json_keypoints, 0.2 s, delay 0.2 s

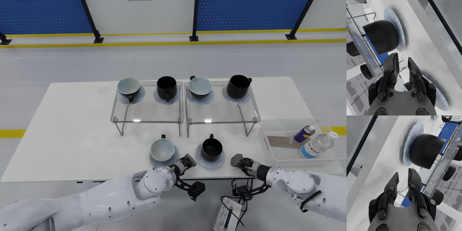R 426 -218 42, 57 59 -58, 31 50 81, 24. L 429 -30 44, 55 -61 -58, -30 50 -81, 22. Camera 157 31 780, 57 1 -82, -1 -100 -2
{"right": {"points": [357.5, -288.7, 111.1, 418.8, -229.1, 24.2, 432.3, -207.4, 59.5]}, "left": {"points": [363.3, 42.4, 113.2, 422.7, -19.9, 27.0, 435.3, -41.1, 61.4]}}

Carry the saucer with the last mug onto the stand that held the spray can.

{"right": {"points": [364.2, -272.3, 92.9, 425.7, -212.3, 6.6, 438.8, -191.3, 40.8]}, "left": {"points": [371.4, 27.4, 93.7, 430.9, -35.7, 8.2, 442.9, -56.6, 42.1]}}
